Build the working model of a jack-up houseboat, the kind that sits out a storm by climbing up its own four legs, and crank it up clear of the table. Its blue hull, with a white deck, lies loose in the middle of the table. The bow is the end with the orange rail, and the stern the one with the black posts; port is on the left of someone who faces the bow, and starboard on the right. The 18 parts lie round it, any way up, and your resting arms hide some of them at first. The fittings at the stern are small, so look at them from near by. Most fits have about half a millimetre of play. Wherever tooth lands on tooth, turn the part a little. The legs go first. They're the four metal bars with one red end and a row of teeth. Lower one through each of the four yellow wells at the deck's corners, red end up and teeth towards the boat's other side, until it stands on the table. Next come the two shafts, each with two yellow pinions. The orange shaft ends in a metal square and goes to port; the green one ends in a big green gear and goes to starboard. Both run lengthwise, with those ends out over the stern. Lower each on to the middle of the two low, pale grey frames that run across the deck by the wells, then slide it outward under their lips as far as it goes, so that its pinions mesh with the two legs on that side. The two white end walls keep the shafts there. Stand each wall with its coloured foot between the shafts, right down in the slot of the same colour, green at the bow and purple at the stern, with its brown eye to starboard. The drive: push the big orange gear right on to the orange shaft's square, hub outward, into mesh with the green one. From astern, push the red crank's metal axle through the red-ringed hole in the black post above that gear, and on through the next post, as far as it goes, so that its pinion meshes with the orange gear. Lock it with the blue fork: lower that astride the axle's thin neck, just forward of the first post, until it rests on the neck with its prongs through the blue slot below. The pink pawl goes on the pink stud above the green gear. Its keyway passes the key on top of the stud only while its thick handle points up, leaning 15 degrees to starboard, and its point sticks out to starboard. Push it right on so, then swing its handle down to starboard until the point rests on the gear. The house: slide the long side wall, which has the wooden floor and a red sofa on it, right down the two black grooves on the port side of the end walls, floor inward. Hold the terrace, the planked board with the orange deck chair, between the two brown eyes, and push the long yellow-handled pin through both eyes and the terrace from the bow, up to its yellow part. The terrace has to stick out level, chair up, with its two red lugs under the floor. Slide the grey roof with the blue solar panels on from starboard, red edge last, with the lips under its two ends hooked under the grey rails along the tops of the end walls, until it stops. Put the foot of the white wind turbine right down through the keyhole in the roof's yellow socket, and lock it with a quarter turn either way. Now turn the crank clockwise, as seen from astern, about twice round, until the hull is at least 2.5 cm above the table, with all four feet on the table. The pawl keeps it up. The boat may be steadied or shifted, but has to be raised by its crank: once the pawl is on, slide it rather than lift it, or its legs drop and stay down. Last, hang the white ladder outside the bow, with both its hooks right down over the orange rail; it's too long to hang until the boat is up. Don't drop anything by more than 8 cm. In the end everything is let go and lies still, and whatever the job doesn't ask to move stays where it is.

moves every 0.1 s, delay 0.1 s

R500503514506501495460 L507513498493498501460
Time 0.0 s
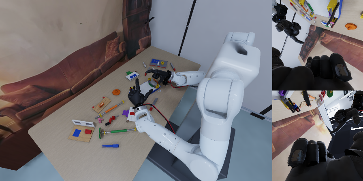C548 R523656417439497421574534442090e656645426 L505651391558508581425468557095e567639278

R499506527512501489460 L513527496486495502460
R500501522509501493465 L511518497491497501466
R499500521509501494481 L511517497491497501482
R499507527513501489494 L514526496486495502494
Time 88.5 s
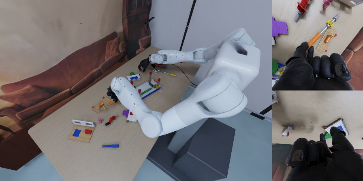C548 R510693491459581458553484417030e621631458 L457686394521594473442534574012e518633316

R500506501496502506500 L513482514503501502491
R499505502497502506500 L515485514503501502491
R496504501496503509500 L519483516503500502491
R498506502495503510500 L524479523505501503491
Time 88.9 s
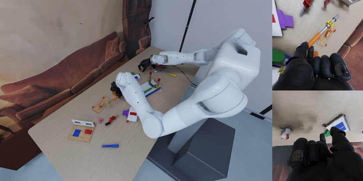C548 R509694493450575456552485416030e623633456 L463680399519595476441531575012e520634316

R499505501496502506500 L516486515503501502491
R499506502496503506500 L517489514503501502491
R496504501496503510500 L522487518504500503491
R499507502495503510500 L528485524504501503491
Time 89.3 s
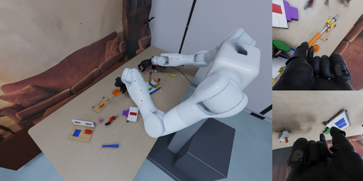C548 R508695494440566454550487415030e623635454 L471674405516597480441525576012e522636318

R500506501497502506500 L518490515503501502491
R499505501497503506500 L517492515503501502491
R496504500495503509500 L522492519504500503491
R498507502495503510500 L530490525505501503491
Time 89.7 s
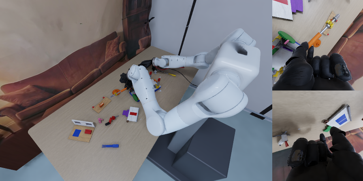C548 R507696495431555454549488413030e623637452 L479671412512598484440520577012e525638321

R500506502497502506500 L520494515503501502491
R501505500 L519496515503501502491
R500501498 L523497519504500503491
R499501498 L532498525504502503491
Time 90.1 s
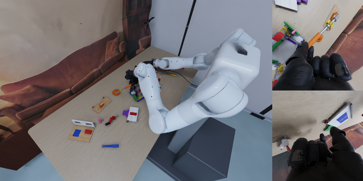C548 R507697496426549453548489413030e622638450 L489669421508599490439513579012e529640324

R499501498 L520498516503502502491
R499501498 L519502515503501501491
L522505519504500503491
L531508524504501503491
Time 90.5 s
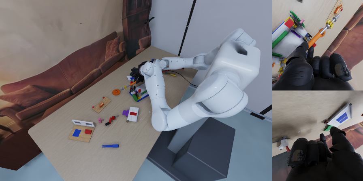C548 R506697496426549453548488413030e622638450 L497669427505600493440508579012e533642327

L520506514
L517509513502501501491
L516512514503501502491
L520515515503501501491
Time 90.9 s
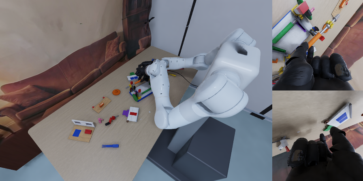C548 R506697496426549453548489413030e622638450 L506674435502600498440503580012e537644330

L515512511502500501491
L511507508
L506507505501501501491
L502508503
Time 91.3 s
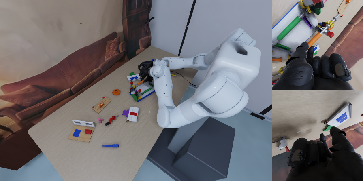C548 R506697496426549453548488413030e622638450 L511678438501600500441500580012e540645331

L502509502
L501508502
L501506502
L502506502
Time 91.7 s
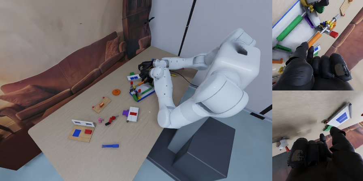C548 R506697496426549453548488413030e622638450 L511682438500600499441501581012e541645331

L502506502
L501504501
hold
hold
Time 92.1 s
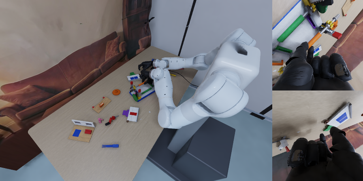C548 R506697496426549453548488413030e622638450 L512684439501600499441501581012e541645331

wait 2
L500508501
L500518501
L500523499
L500520499500499500491
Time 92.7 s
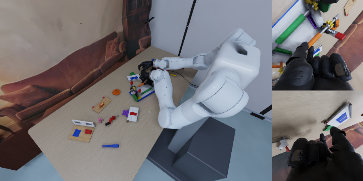C548 R506697496426549453548488413030e622638450 L512689439500600500441500581012e542646331

L500513499
L501511500
L500510501
L501509500
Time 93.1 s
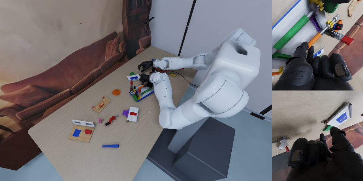C548 R506697496426549453548488413030e622638450 L511693439500600501440500580012e543646331

L501508500
L501506501
L500506501
L499507501
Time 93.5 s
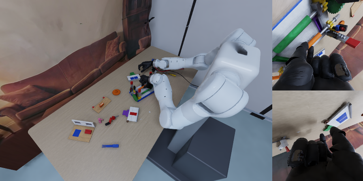C548 R506697496426549453548488413030e622638450 L511697439500600500440500580012e543646331

L499505501
hold
hold
hold
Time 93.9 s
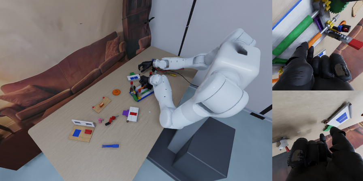C548 R506697496426549453548488413030e622638450 L511698439500600500440500580012e544646331

hold
L498500503
L497500506
L496500506
L496500506
L496500506
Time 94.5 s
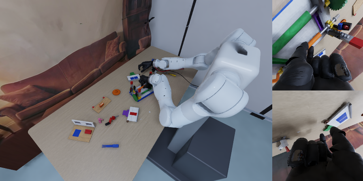C548 R506697496426549453548488413030e622638450 L510699441500600500440500580012e543646333

L496500505
L496500505
L495500505
L497500503
